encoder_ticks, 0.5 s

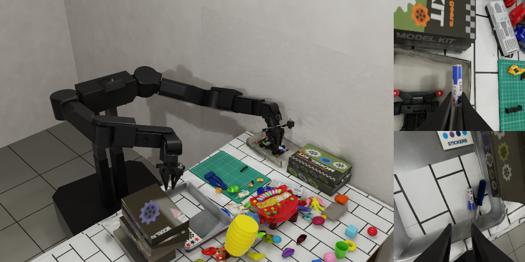R joints -98 -3 107 -66 -99 -79 71, 682 -8 95, 31 -28 -91, -20 -95 22, 25. L joints 65 -51 -35 46 69 -4 -73, 708 553 85, 55 -11 -83, 17 -95 24, 12. Torso joints 160. Base. Camera 1783 -621 1225, -68 46 -56, 56 83 0
935,2017,3260,1294,920,1153,2859,25,2790,1466,1654,2566,2830,2006,1222,12,160,0,0,2048

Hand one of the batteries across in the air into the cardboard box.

929,1960,3371,1372,920,1166,2906,26,2830,1490,1594,2455,2740,1954,1290,5,160,0,0,2048
